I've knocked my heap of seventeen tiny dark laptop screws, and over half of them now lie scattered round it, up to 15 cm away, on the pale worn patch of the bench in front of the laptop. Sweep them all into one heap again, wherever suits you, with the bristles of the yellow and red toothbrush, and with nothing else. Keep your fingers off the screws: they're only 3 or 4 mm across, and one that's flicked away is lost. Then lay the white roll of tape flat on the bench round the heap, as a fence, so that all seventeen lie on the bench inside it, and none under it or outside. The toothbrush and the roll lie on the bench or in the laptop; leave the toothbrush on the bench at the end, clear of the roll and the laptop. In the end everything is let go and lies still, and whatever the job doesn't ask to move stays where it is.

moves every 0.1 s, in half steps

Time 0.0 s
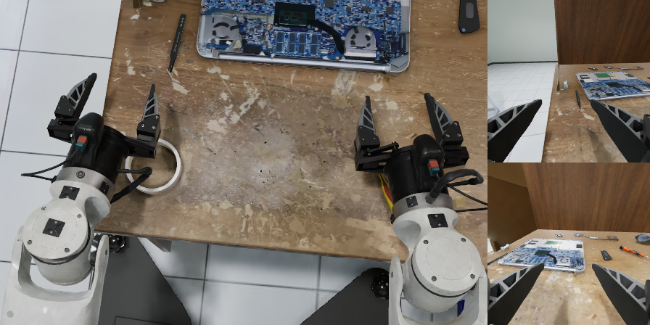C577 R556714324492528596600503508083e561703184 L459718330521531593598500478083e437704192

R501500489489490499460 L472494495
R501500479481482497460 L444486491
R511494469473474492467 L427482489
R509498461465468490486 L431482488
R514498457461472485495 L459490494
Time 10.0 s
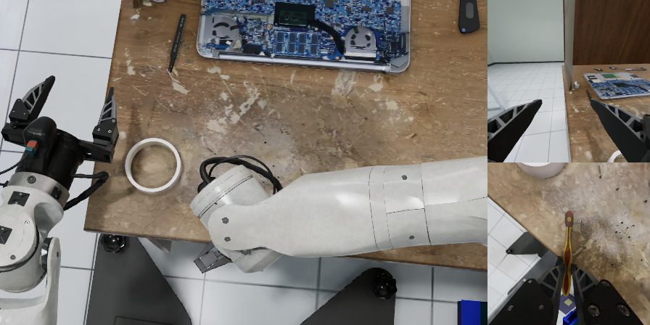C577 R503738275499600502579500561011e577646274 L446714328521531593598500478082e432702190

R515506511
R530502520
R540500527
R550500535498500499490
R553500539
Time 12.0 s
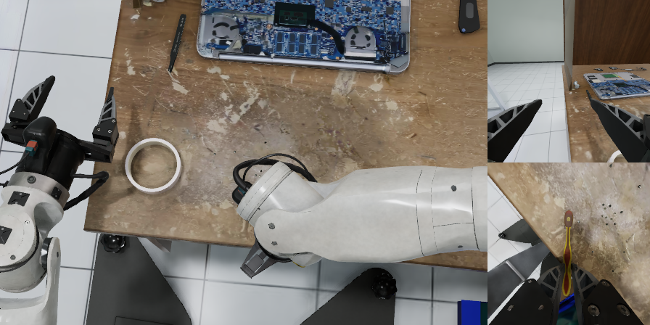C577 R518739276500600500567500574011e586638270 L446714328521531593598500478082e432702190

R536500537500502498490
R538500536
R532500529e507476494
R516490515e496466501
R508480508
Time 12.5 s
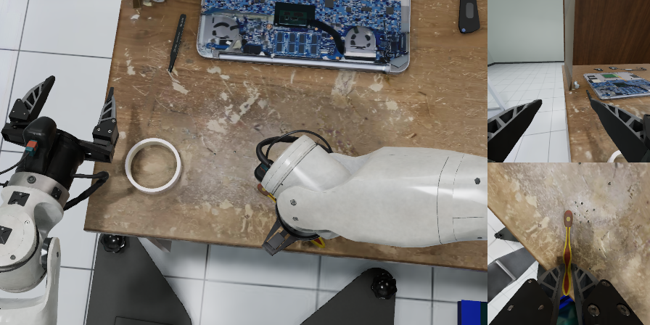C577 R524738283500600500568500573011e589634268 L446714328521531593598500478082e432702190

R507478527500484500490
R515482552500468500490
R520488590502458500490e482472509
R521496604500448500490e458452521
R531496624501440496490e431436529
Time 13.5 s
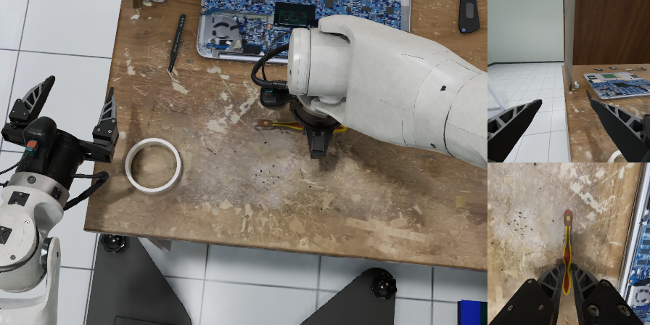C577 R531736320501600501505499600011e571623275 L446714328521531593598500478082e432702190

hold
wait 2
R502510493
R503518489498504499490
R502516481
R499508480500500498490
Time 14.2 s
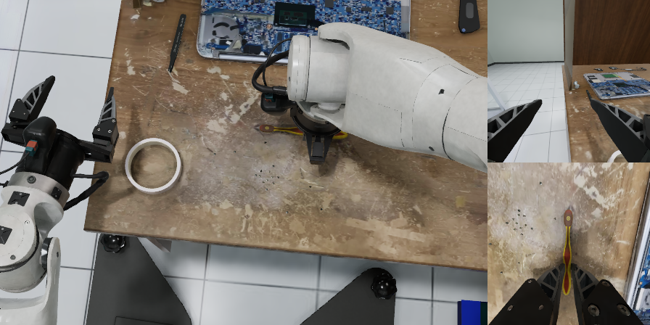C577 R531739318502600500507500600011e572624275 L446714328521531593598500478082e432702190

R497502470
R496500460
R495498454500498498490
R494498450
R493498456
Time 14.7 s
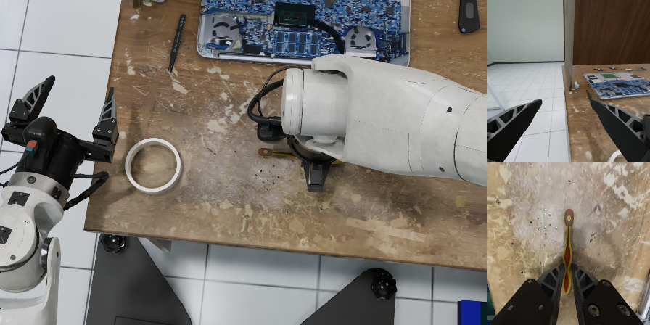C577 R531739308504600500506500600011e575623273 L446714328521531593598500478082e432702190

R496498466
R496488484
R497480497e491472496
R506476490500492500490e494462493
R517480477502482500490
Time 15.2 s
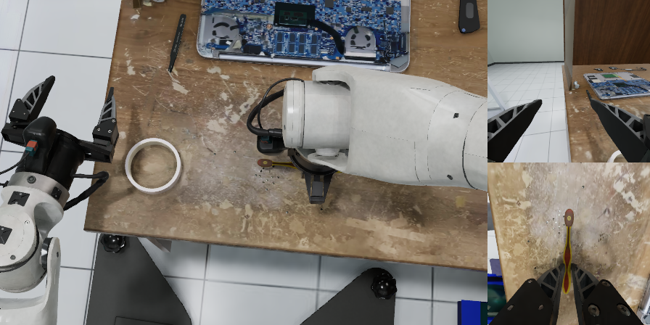C577 R531736304503600500502500600011e576618272 L446714328521531593598500478082e432702190

R524488457500476500490
R528496446498474500490
R528498439498472500490
R528498439500472500490
R523506449500476500490
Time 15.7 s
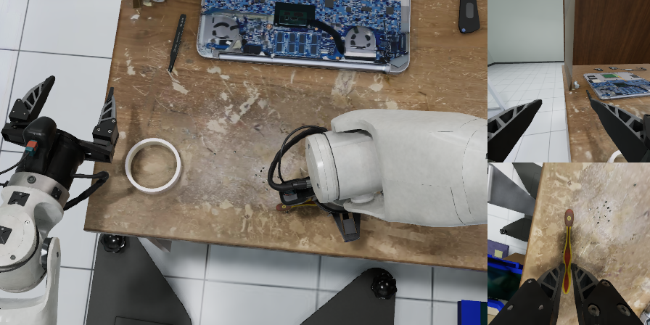C577 R538735291503600501478500598011e581613267 L446714328521531593598500478082e432702190

R519514458498482499490
R508516484500490498490
R499518504
R494512516
R495506522
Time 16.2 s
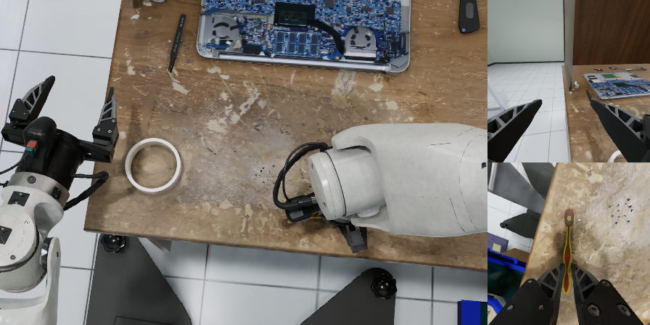C577 R539739289504600501472500596011e581614268 L446714328521531593598500478082e432702190

R490502533
R488500542501500498490
R484498551
R483500556500498500490
R487500547e486516512
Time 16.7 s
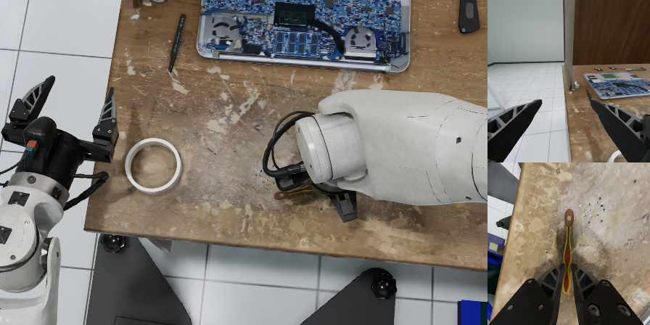C577 R536739300505600501471501596011e576615271 L446714328521531593598500478082e432702190

R491500537e492516508
R492490518
R496480507
R518478489502492500490
R538480478502484500490
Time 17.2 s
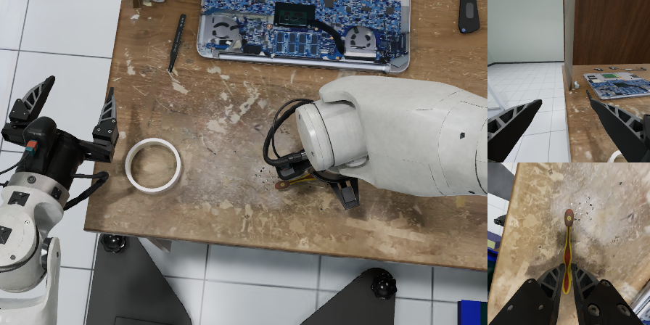C577 R537736302505600502467500595011e577614270 L446714328521531593598500478082e432702190

R562490466500478500490
R574496459500472500490
R569506461498476499490
R553512466498482499490e539498474
R529508483500490500490e527504485
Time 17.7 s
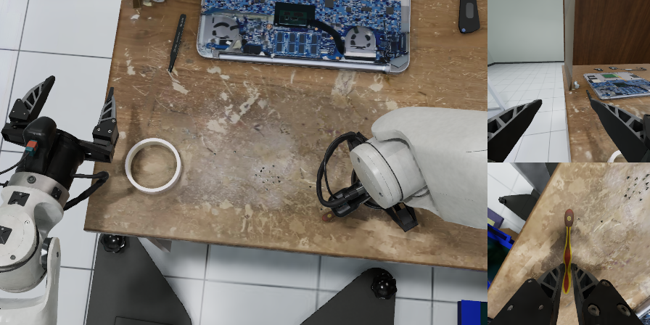C577 R553736294505600503449500586011e586610263 L446714328521531593598500478082e432702190

R508502490
hold
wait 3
R497508503
R495516505501496498490
R493514512
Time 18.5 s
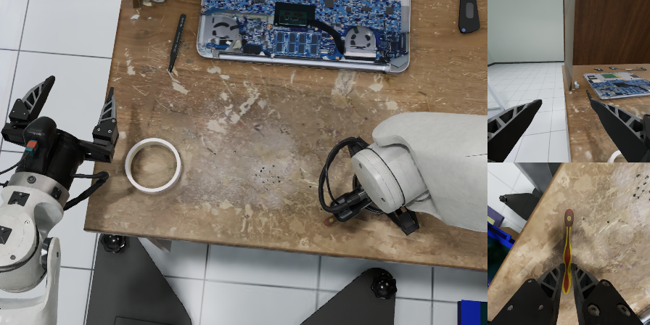C577 R552738294505600503447500585011e586611264 L446714328521531593598500478082e432702190

R490506517
R483502531
R477500541
R470500553502488500490
R467500558502474500490
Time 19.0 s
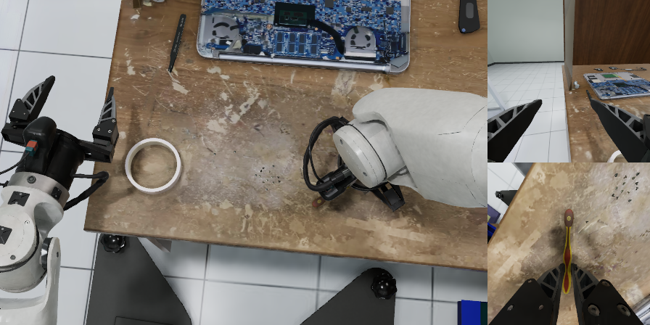C577 R547739303505600504442500581011e580613268 L446714328521531593598500478082e432702190

R466500554502464500490
R467500549501460498490
R463500542501458498490
R462500538502458500490e475514514
R461500534502458500490e478516512
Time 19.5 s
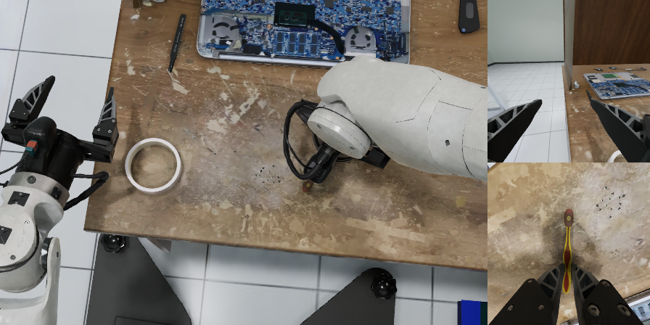C577 R538738314504600507416500554011e571615273 L446714328521531593598500478082e432702190

R458502531500458500490
R453500526500456500490
R452500524502456500490
R445500520502460501490
R441500519500462502490
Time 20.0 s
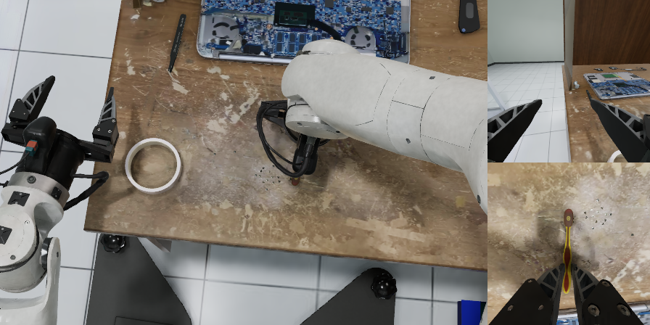C577 R526739320501600508402500517011e563617275 L446714328521531593598500478082e432702190

R450500512500476500490
R459500510502490500490
R478492503
R492482502e510496498
R473478507500494500490e496500501
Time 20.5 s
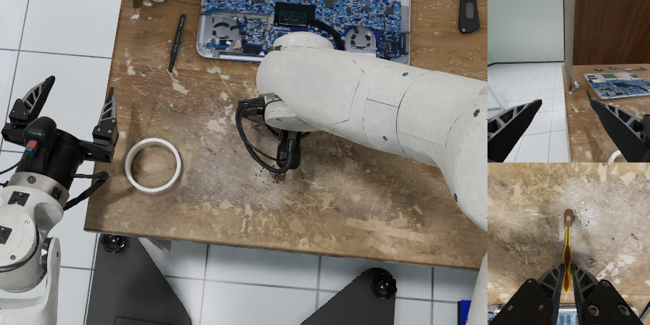C577 R519736321501600509400500509011e558618276 L446714328521531593598500478082e432702190

R445482511500490500490
R410490520500486502490
R395496524500484502490
R387500526500482500490
R387500526500482500490
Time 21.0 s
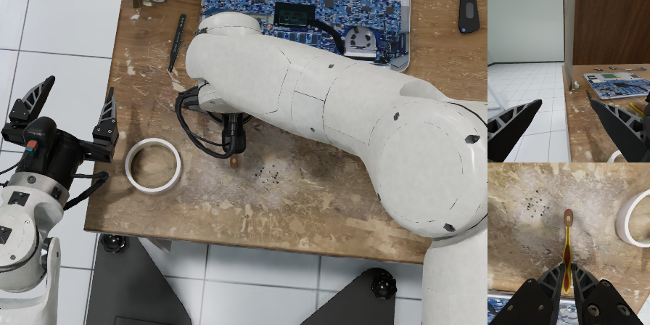C577 R496735326500600508400501494011e545623278 L446714328521531593598500478082e432702190

R404508521502486501490e443556502
R424514517502488501490e457558500
R458512506
R482504502
hold
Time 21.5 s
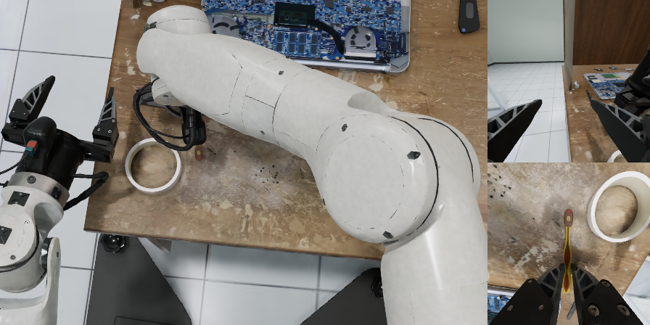C577 R484736329499600509401500487011e536632278 L446714328521531593598500478082e432702190

hold
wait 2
R502508501498502500490
R507516502
R515514502
R521508503
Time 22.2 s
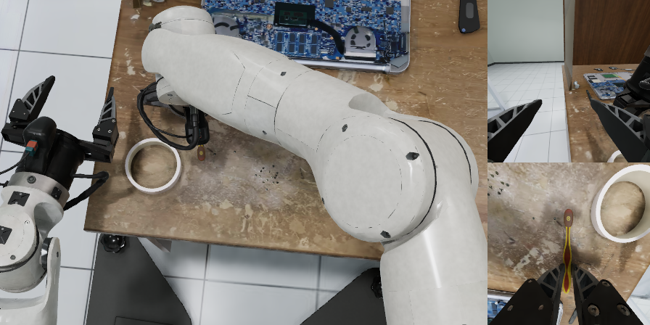C577 R485738329499600508401500488011e537633278 L446714328521531593598500478082e432702190

R536504504502506500490
R548500505502510500490
R560500502500520500490e555496505
R563500503500532500490e557498505
R554500495500538502490
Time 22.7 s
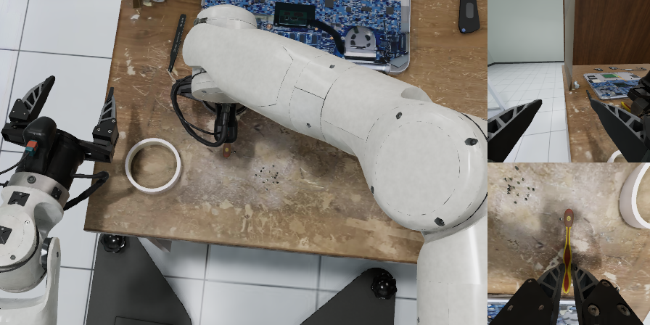C577 R499739331501600510400500507011e547632279 L446714328521531593598500478082e432702190

R551500491500538500490
R553500489500540500490
R549500488500540500490
R547500480500540500490
R546498478500540500490
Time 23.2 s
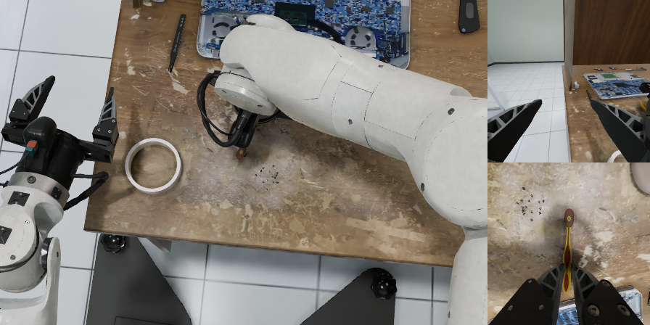C577 R511739327504599509409500542011e557630279 L446714328521531593598500478082e432702190

R551498471500538500490
R550498469500536500490e555500491
R540500470500526500490e549502490
R528500472500516500490
R512492483
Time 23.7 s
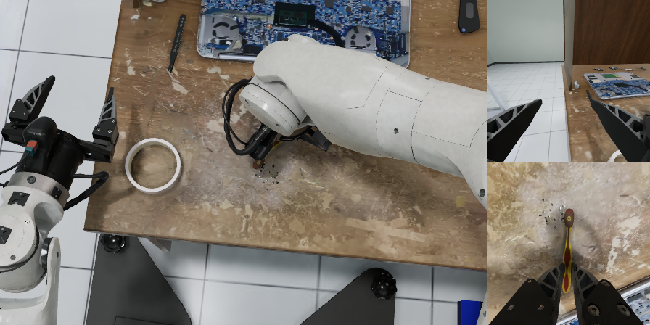C577 R521739321507599508422500562011e567629277 L446714328521531593598500478082e432702190

R503482495
R500486502
R500492502
hold
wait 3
R519492485499500502490
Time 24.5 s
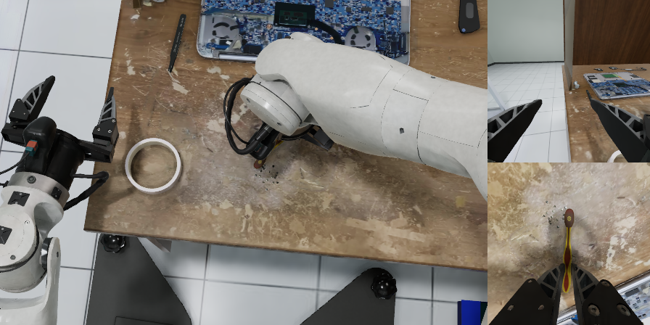C577 R522736320507599508422500563011e569626276 L446714328521531593598500478082e432702190

R536486473
R560490459497498503490
R569498446497496503490
R578502442495496503490
R575502438495496503490
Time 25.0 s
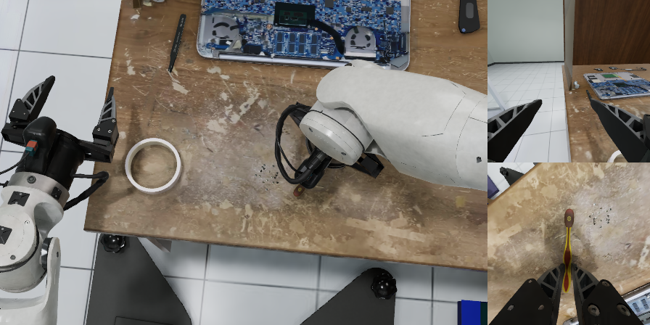C577 R538735309504600505421500561011e584622269 L446714328521531593598500478082e432702190

R564514451
R550530459496498501490e547518472
R527528475e527522485
R507522488
R498510499
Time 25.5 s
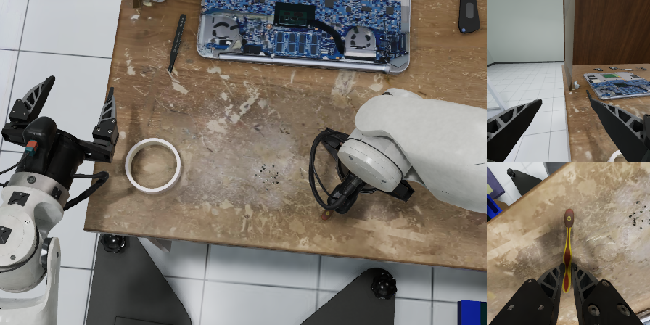C577 R547740302503600503420500560011e593624264 L446714328521531593598500478082e432702190

R498504500
hold
hold
R499500502500500500519 L508504492486504503460
R499500502500500500519 L518508481475510506460
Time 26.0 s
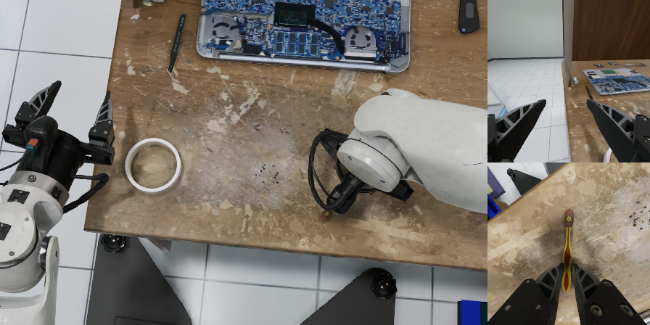C577 R546740302503600503420500560020e592624264 L446716326522539590597500476060e429701191

R500498502500500502515 L530506472464516511469
R500498500 L535514465454518513488
R502482500 L537518466454520515500
R500466498 L537526466455520517500
R506438499 L534552455447522527500e307362644
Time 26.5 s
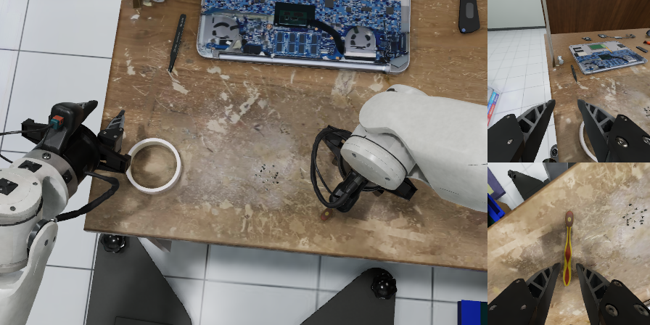C577 R547735302502600503420500560029e595622261 L456719320529567569593497463038e409694207

R514418497 L533572440436524534500e338340678
R532412494502500500540 L518580438437522538500e384352673
R547416489502500500540 L495582439440518540500e425370656
R550440484502500500539e550490436 L472560460459508533500e455402604
R546460485502500500520e544502444 L466526486482502519500e477438551
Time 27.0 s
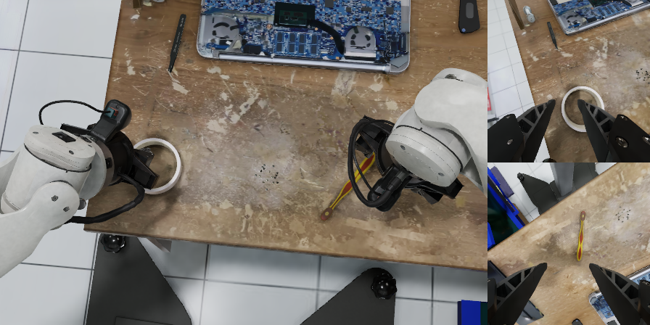C577 R557716299503600504420500560077e604614249 L461731310522590537587499451038e390672234

R522482490500500502508 L488504501
R506492499
hold
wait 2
L494516501500500500493
L488534501500500500493
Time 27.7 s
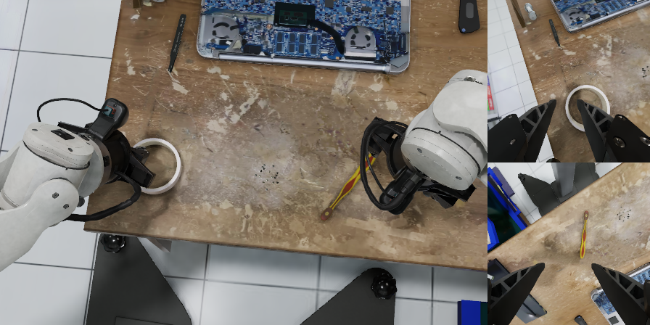C577 R558715298502600504420500560081e606615246 L460733311521590537587500451034e389670235

L491540496
L495534497e494484510
L500522498500500500492e493478514
L494510499500500502492
L498504500500500500471
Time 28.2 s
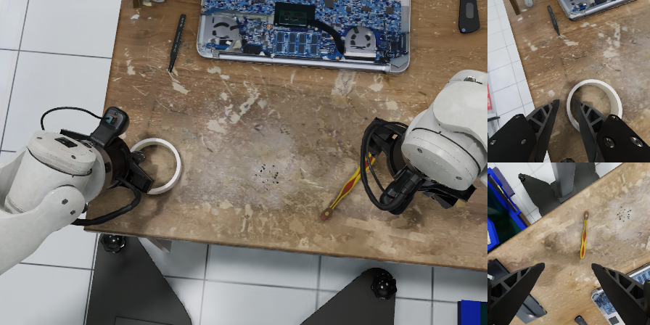C577 R558715298502600504420500560081e606615246 L459739311521591537587500451018e388668236

L500502500500498500475
L500500500500498500488
hold
hold
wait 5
L500480500
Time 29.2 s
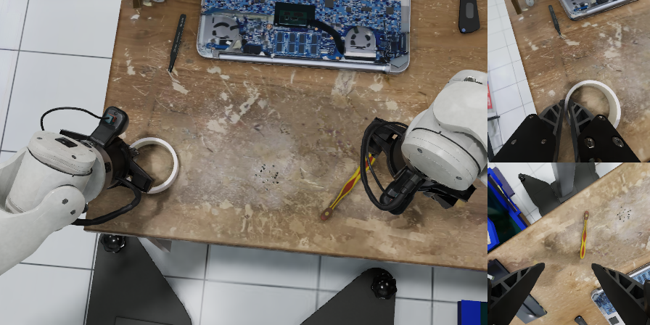C577 R558715298502600504420500560081e606615246 L459739310521591537587500452005e389668237

L500460500
L523460503
L549472498e519510535
L583478494e535526551
L596478495
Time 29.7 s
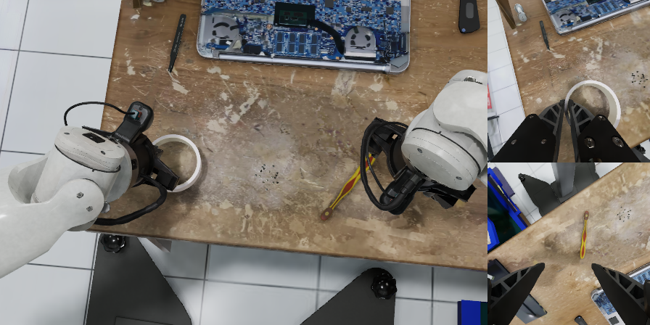C577 R558715298502600504420500560081e606615246 L471731309520591537588500452005e394671244

L607488492
L603498493
L601512494e571524563
L599522494e573514564
L576522498
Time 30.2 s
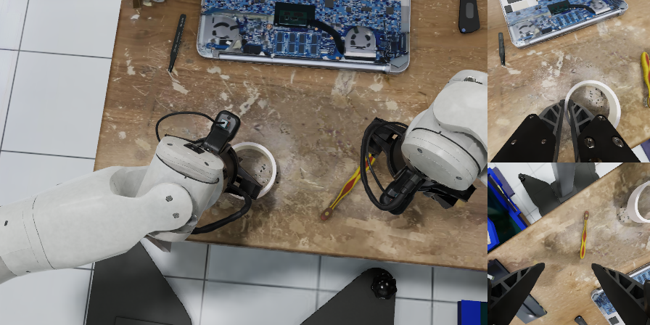C577 R558715298502600504420500560081e606615246 L498733307521591537587499451005e411680258

L555522499
L525512502
L505506503e503490514
L495502503e496486509
L495500503
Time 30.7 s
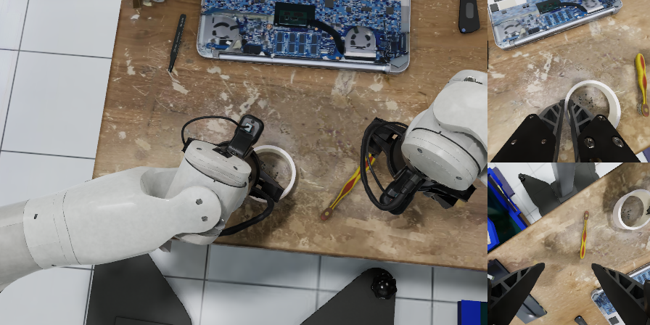C577 R558715298502600504420500560081e606615246 L503735307521591537587499451005e417681261

hold
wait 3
L500510502
L502522501
L502522500
L500516498e497486511
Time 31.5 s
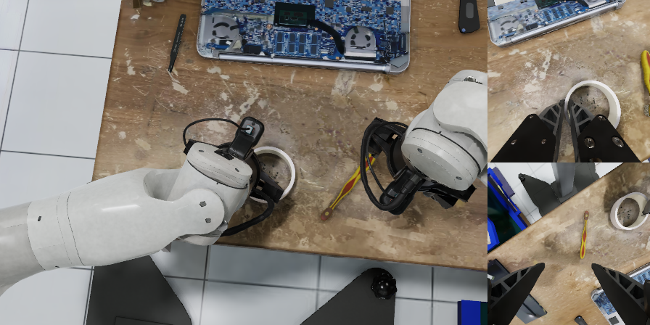C577 R558715298502600504420500560081e606615246 L504738307521591537587500451005e417682261

L500508500e495482514
L497502503
L499502502
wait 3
L498500500500500500519
L498498500500500500519
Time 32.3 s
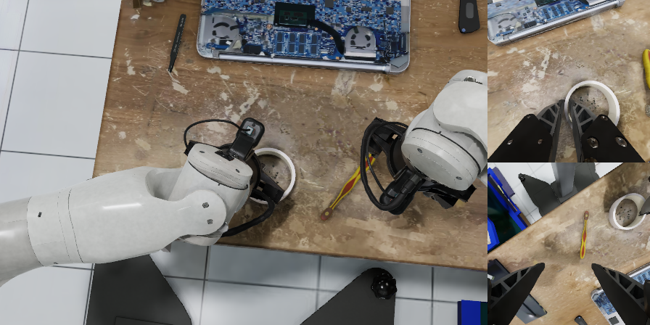C577 R558715298502600504420500560081e606615246 L504739307521591537587500452014e416679263

L498498500500500500514
L500496500
L500480500e497482513
L500466500e497474519
L488438501
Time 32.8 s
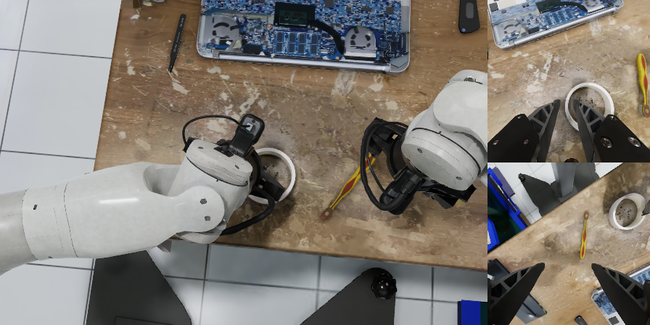C577 R558715298502600504420500560081e606615246 L503734307521591536588500452022e414675264

L477418497
L448410496502502500540
L423416488502502500540
L419438487502500501540e423428470
L431456486502502500527e432432465
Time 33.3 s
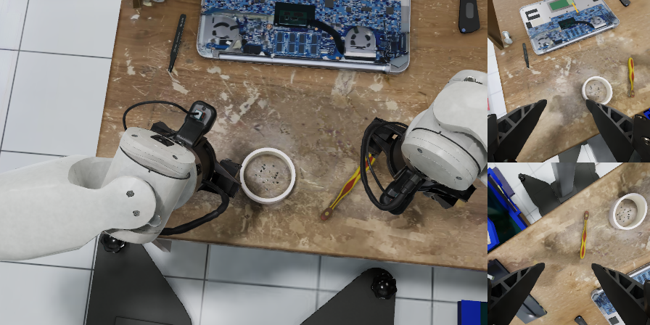C577 R558715298502600504420500560081e606615246 L487716304520591537587500451072e401663261

L461480491502502500515
L489494497502500500505
hold
hold
hold
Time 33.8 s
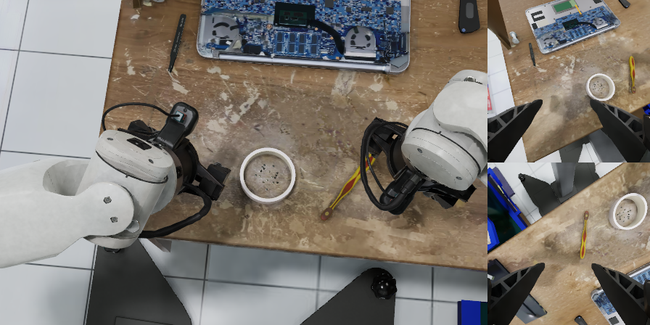C577 R558715298502600504420500560081e606615246 L484714304521590537587500451081e397659258

hold
hold
hold
hold
hold
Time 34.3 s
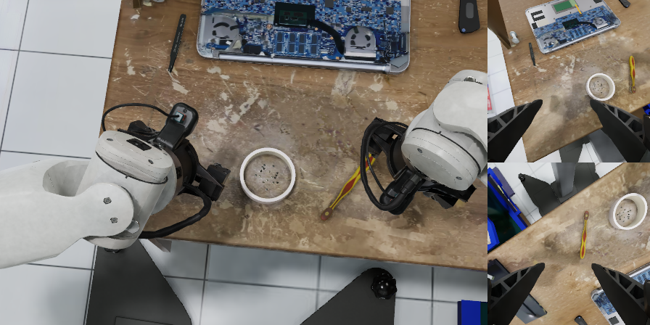C577 R558715298502600504420500560081e606615246 L484714304521590537587500451081e397659258

hold
hold
hold
hold
hold
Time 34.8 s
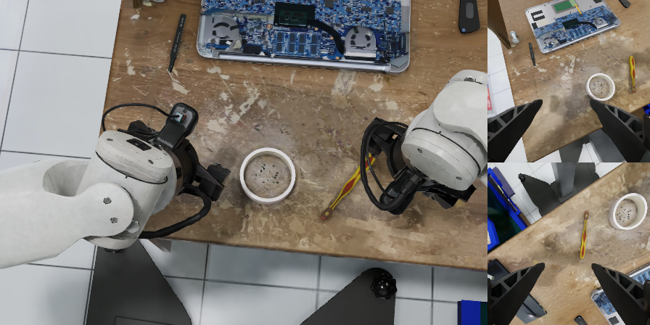C577 R558715298502600504420500560081e606615246 L484714304521590537587500451081e397659258

done
